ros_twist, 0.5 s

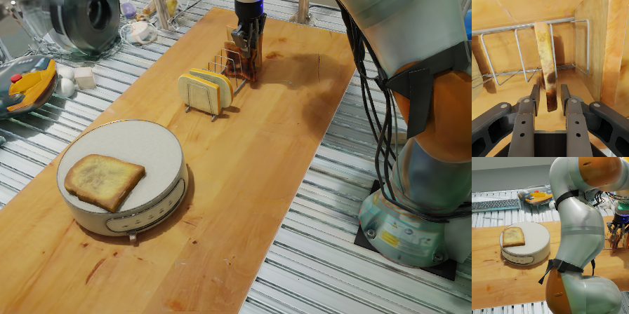R 518 -327 102, 0 0 -100, -17 -99 0, 31. Camera 99 568 744, 32 -59 -74, -90 -44 -4

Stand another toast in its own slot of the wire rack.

twist: {linear: {x: 0.001, y: 0.000, z: -0.009}, angular: {x: 0.00, y: 0.00, z: -0.01}}
gripper: {position: 0.023}
